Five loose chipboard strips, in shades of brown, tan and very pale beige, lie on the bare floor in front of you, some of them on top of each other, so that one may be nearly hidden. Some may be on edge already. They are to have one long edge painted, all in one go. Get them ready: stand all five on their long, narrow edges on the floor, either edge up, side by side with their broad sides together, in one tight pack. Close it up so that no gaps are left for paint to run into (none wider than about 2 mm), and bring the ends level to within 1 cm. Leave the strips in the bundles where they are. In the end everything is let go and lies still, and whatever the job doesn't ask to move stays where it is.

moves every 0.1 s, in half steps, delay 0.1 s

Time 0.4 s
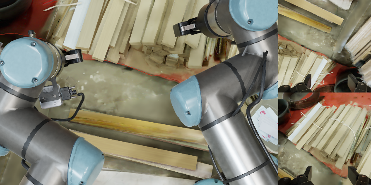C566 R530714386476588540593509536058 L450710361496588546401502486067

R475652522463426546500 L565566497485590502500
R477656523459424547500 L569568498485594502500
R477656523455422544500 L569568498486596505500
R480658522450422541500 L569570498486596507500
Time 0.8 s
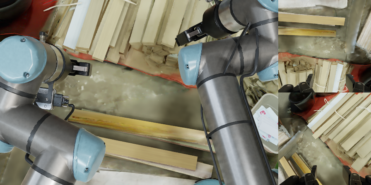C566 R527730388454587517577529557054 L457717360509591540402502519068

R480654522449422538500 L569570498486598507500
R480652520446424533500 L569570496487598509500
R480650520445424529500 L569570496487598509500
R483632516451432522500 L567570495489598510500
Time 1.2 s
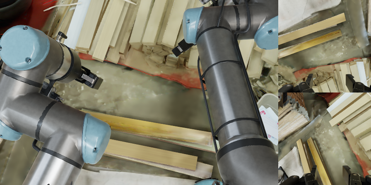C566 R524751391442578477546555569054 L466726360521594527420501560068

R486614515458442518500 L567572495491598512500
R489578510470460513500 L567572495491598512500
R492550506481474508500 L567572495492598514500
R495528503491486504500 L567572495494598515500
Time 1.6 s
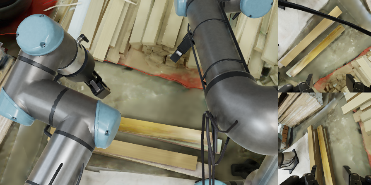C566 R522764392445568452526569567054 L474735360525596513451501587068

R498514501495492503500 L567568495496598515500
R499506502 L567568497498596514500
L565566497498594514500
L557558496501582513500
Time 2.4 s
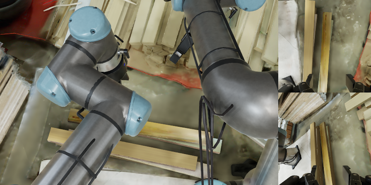C566 R522765393446566448523571567054 L487749359518598497516500599068

L506506500499508502500
L504502501
hold
hold
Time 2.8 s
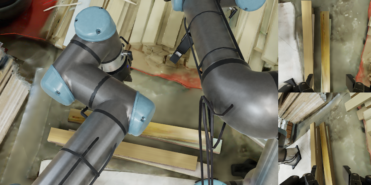C566 R522765393446566448523571567054 L488750359517598496520500598068

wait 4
R494486498 L493492494
R488470497 L489486489501500502500
R467494493500502500488 L472526472502500507500
R449522491500502500488 L459568458504500509500
R442540491500502500488 L448614445503500513500
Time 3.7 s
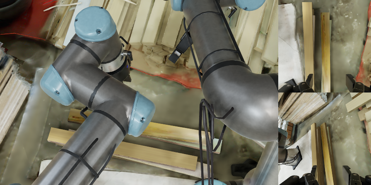C566 R520764392445566449524571567054 L486750357515599497520500598068

R443554489 L440644439504500516500
R456542493 L436660436504500516500
R472530495 L433668433504500518500
R485518496 L435668433504500518500
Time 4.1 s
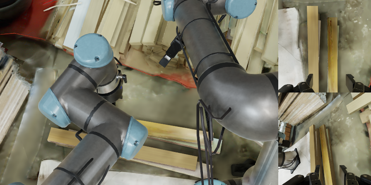C566 R514769391445566449524571567042 L479767350509600498520500598068

R492510498 L435666433504500518500
R496506499 L443644441503500513500
R498504499 L451622450503500511500
L466584466502500509500
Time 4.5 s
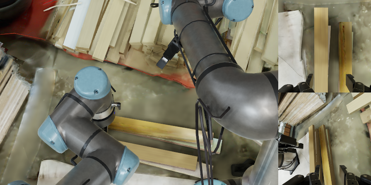C566 R513770391445566449524571567042 L473784344503600499520500598068

L479552478
L487528486
L494516492
L497508495
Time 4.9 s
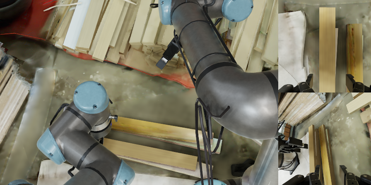C566 R513771391445566449524571566042 L470792340500600500520500598068

L499506498
hold
hold
hold
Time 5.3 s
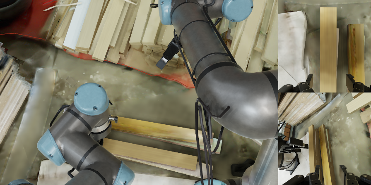C566 R513771391445566449524571566042 L470793340499600500520500598068

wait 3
L515522498
L531546494
L535566495
L533576494
L522574495
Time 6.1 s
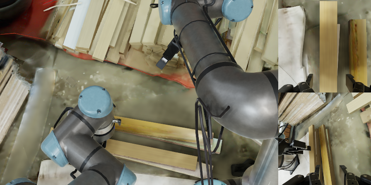C566 R513771391445566449524571566042 L473798340499600500520500598068

L514568495
L507548498
L503532497
L502514499501500498460
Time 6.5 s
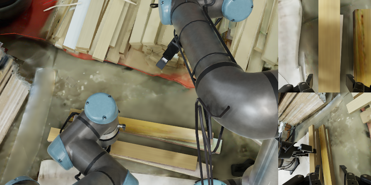C566 R513771391445566449524571566042 L474806339499600500520500598068

L501504498501500498460
L501500498501500498460
L500498500
L500468500500500500460
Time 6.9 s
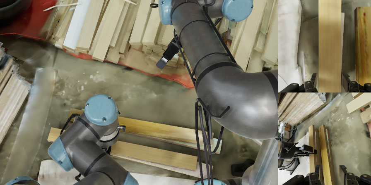C566 R513771391445566449524571566042 L474807339500600500520500598043

L500438500500500500460
L509396521509502498460
L516364541518504496460
L534374592540508490490
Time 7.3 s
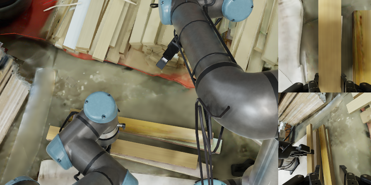C566 R513771391445566449524571566042 L475799340500600502520498598043

L549394635560512485490
L562424672577514481490
L572444697587516477490
L572460703592518475490
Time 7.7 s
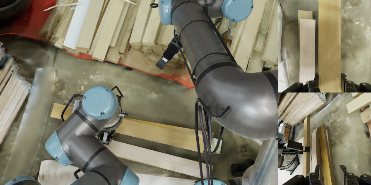C566 R513771391445566449524571566042 L481787357507596526524473593043

L572468703592518475490
L561474675579516475490
L551478650568512479490
L534484606548508484490
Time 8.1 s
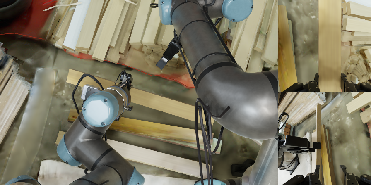C566 R513771391445566449524571566042 L489784377518582554526443578043

L520490565532504490490
L509494536518502494490
L504496518509502498490
L500498508
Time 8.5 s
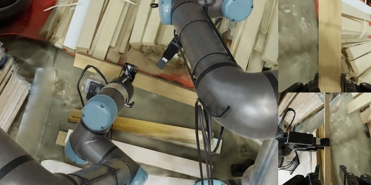C566 R513771391445566449524571566042 L492783387524572566524430567043

L499498504
hold
hold
hold
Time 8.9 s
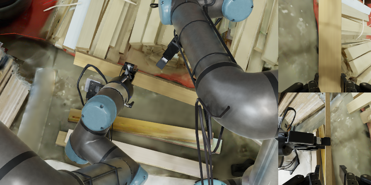C566 R513771391445566449524571566042 L492782388524571566525429566043

hold
R487516488
R471534476
R460546465
R454554457
R455552459
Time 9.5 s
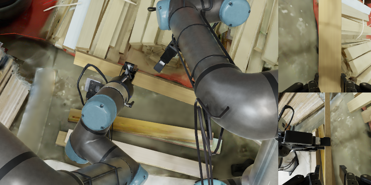C566 R510774388445566449524571566042 L492782388524571566525430566043

R458548462
R468538471500502500460
R477528477500502500460
R485516486500502500460
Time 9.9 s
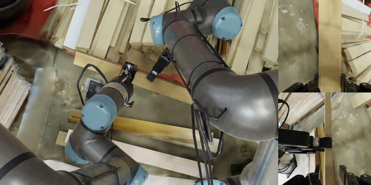C566 R505780384445566449524571566042 L492782388524571566525430567043

R490510491
R495504495500500500473
R497502497500500500483
R497502497500500500483 L501498498500500500518
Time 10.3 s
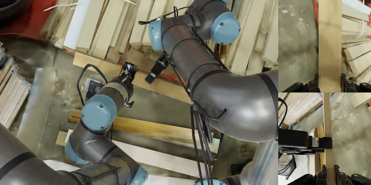C566 R505781383445566450525571566017 L492782388524571566525430567043

R497502497500500500483 L501496498500500500518
R497502497 L498490491500500500518
L496482484501500498518
R503504503516496494490 L485464455494498500515
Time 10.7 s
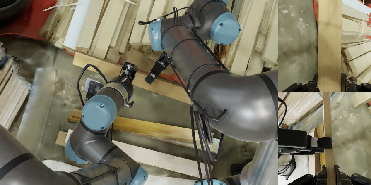C566 R504781383445566450525571566017 L492781388524571566525429566061

R508506508530494489490 L472448426485498502500
R516510517553490481490 L466468408461494508507
R521514524571488475490 L463492399439492511507
R523516529584488473490 L463522397422490513507
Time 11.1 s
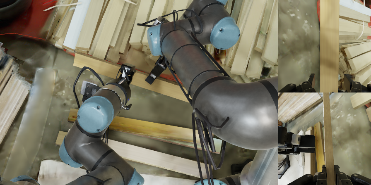C566 R506782384450576459526559576017 L490777379522577560525436573061

R526516534593488471490 L463538399410488511507
R526534534594488473490 L465546400404484510500
R526552534593488475490 L466548402403482507500
R520586526574490480490 L471542414414484506500
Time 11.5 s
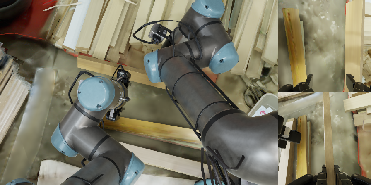C566 R509786388461591488526523594017 L486782368516595528523468592068

R514612518551494487490 L476536425425484503500
R510616511531496492490 L483524448448490503500
R505614505516498496490 L488514468467492501500
R504594501507498498490 L492508481481496501500
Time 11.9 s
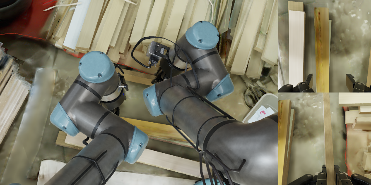C566 R510797390466594506524502597017 L483786360514599503518494598068

R502574499 L496504491492498500500
R501550498 L497502495
R501530498
R500518500500500500514
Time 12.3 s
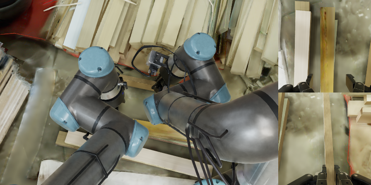C566 R511807390467594508524500597017 L483786359514599498517500599068

R500512500500500500510
R500506500500500500510
R500502500500500500510
R501476498
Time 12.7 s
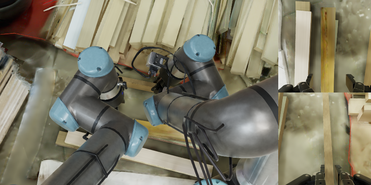C566 R510808390467594508524500597027 L482786358514599498517500599068

R501450498
R502408499491502502500
R504374499484502504500
R515366500462504511515
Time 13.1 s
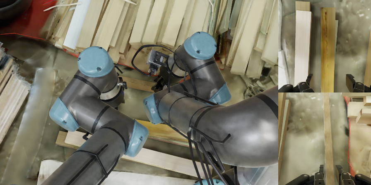C566 R511801390466594506524502597027 L482786359514599498517500599068

R521366497442508516515
R530378496426510522515
R533386494415512525515
R535394495410512526500 L502524501502500509500
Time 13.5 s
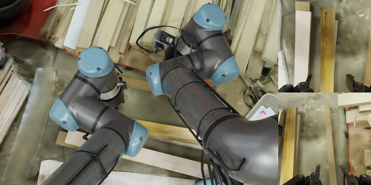C566 R513786390460591485526527593042 L482786359514599498517500599068

R534398497410512528500 L502546499502500517500
R530410497421510527500 L504562499504500524500
R525422498432510523500 L504570499503500528500
R518446501452508516500 L504556499503500521500
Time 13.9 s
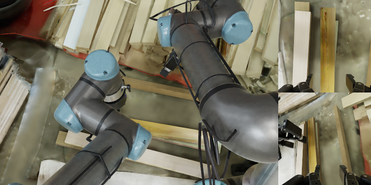C566 R517775389450575457525560576042 L483792358507600499517500599068

R512466501470506511500 L502538501502500515500
R508482502484502506500 L500522500502500509500
R504490501493502504500 L500512500
R501496502 L500506500
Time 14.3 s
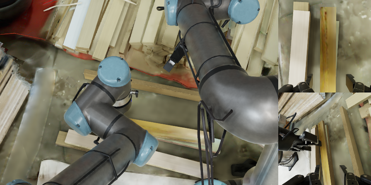C566 R518771389446567449524570567042 L483796358501600500517500598068

hold
hold
hold
hold
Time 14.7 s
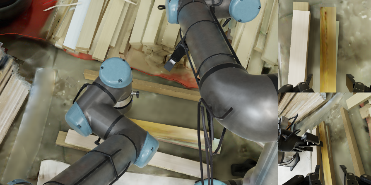C566 R518770389445566449523571567042 L483797358500600500517500599068

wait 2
L516522496
L533546494
L535566493
L533576494
L522574495
L513566497
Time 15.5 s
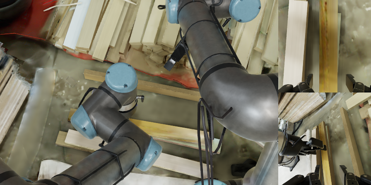C566 R518770389445566449523571567042 L487804358500600500517500599068

L507548498
L504532499
L502516499500500500460
L502504499500500500460
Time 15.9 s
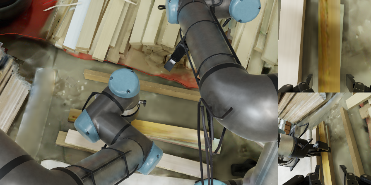C566 R518770389445566449523571567042 L488810358500600500517500599068

L502500499500500500460
hold
L500468500500500500460
L500440500500500500460
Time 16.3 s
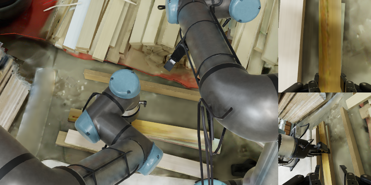C566 R518770389445566449523571567042 L488810357500600500517500599043

L505396514509502498460
L510360525519504497460
L519366555541508492490
L528382582561512487490
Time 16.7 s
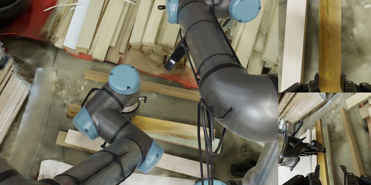C566 R518770389445566449523571567042 L488800359500600503518497598043

L535408602579516482490
L538430614589518478490
L539442618591518477490
L539448618592518475490
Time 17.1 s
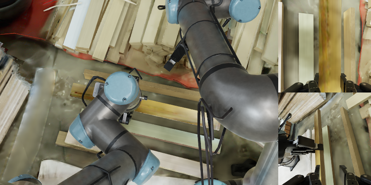C566 R518770389445566449523571567042 L493788372509593536523463590043

L534456600578516477490
L527464584567512481490
L516474556547508488490
L510482534529506491490
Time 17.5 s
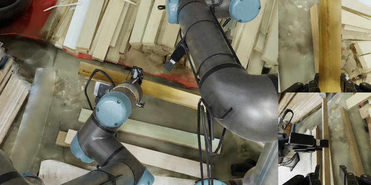C566 R518770389445566449523571567042 L497783384520576562523435572043

L504490518516502496490
L502494509507502498490
L501498504
hold
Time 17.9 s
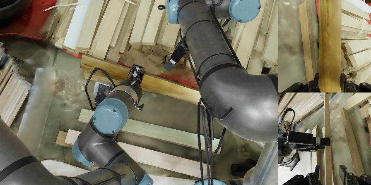C566 R518770389445566449523571567042 L498782386522571567523430567043

hold
hold
hold
hold
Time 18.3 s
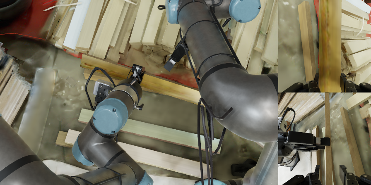C566 R518770389445566449523571567042 L498782386523571567523429567043

R487516488
R473532476498498499500
R462546465
R455552457
R457552458
R461548461
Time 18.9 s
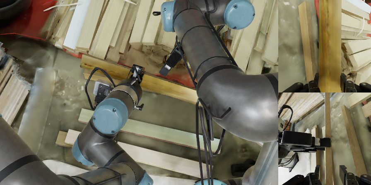C566 R515775386446566448523571567042 L498782386523571566523430567043

R469536469500500500460
R478526475500500500460
R486516484500500500460
R492508490
